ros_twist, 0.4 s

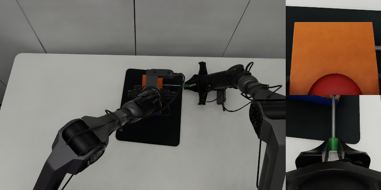R 475 -164 32, 24 59 -77, 96 -5 27, 15. L 433 -18 71, 58 -4 -81, -5 -100 2, 77. Camera -11 13 952, 44 0 -90, 1 -100 0

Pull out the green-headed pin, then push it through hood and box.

right_twist: {linear: {x: 0.004, y: 0.013, z: -0.001}, angular: {x: 0.00, y: 0.00, z: 0.00}}
right_gripper: {position: 0.000}
left_twist: {linear: {x: 0.000, y: 0.000, z: 0.000}, angular: {x: 0.00, y: 0.00, z: 0.00}}
left_gripper: {position: 0.062}
